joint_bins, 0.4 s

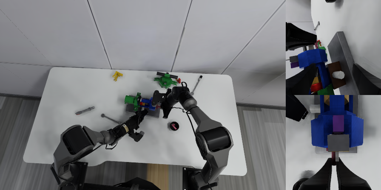R joints 20 112 -75 15 53 -72, 353 -133 78, 1 25 -97, 99 -14 -3, 7. L joints -50 119 -37 -5 -52 93, 302 -30 61, 63 -64 -43, -27 33 -90, 70. Camera 58 -45 958, 38 3 -92, 5 -100 -1

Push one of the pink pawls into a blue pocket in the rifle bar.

130 129 127 127 129 131 8 128 128 128 128 128 128 180
